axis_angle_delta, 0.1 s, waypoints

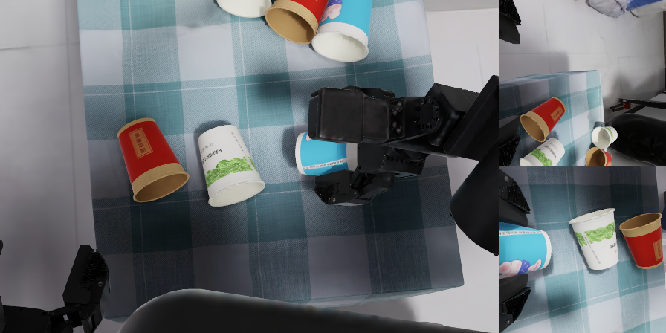R 345 -83 56, 12 46 -88, 99 -14 6, 59. L 257 231 156, 79 -11 -60, -14 -99 0, 82. Camera 148 23 928, 21 -2 -98, -9 -100 0

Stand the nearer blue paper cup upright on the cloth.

right position: 0.8 0.1 0.9; rotation: -0.59 -0.11 0.80 18.4; gripper: 5.7
